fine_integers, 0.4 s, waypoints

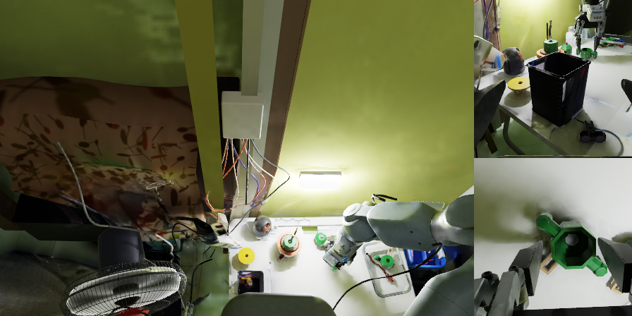R 368 -264 22, -5 4 -100, 66 75 0, 54. L 189 96 127, 67 -74 -9, -74 -67 0, 101. Camera 15 54 1300, 49 1 -87, 2 -100 0
36783,-26437,2164,-10929,-28843,-291,5436,18902,9595,12735,18122,-8081,16635,10083

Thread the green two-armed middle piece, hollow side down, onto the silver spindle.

37027,-26337,1932,-10957,-28927,-348,1434,18890,9594,12719,18135,-8080,16619,10134
